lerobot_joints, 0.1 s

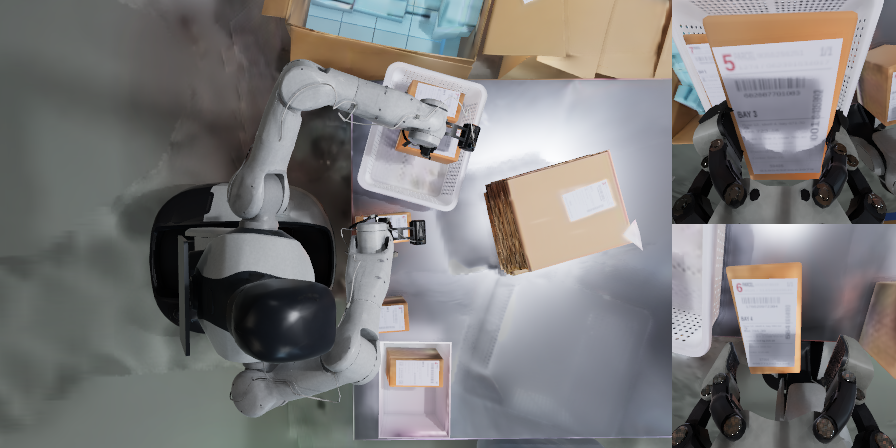R joints 44 -112 -39 -88 117 49 1, 343 119 197, 27 1 -96, 5 -100 1, 99. L joints -51 -27 49 -92 -20 2 -68, 456 394 294, 19 -6 -98, -28 -96 0, 90. Camera 185 220 2000, 0 -3 -100, 100 -1 0
{"right_j1.pos": 44.0, "right_j2.pos": -112.1, "right_j3.pos": -38.7, "right_j4.pos": -87.5, "right_j5.pos": 117.4, "right_j6.pos": 49.0, "right_j7.pos": 0.7, "right_grip.pos": 82, "left_j1.pos": -51.1, "left_j2.pos": -26.5, "left_j3.pos": 49.1, "left_j4.pos": -91.5, "left_j5.pos": -19.8, "left_j6.pos": 1.6, "left_j7.pos": -68.3, "left_grip.pos": 75}

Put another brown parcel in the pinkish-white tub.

{"right_j1.pos": 43.3, "right_j2.pos": -113.6, "right_j3.pos": -38.4, "right_j4.pos": -85.6, "right_j5.pos": 117.7, "right_j6.pos": 49.7, "right_j7.pos": 1.0, "right_grip.pos": 81, "left_j1.pos": -51.6, "left_j2.pos": -25.7, "left_j3.pos": 49.2, "left_j4.pos": -90.5, "left_j5.pos": -19.2, "left_j6.pos": 0.1, "left_j7.pos": -68.6, "left_grip.pos": 42}
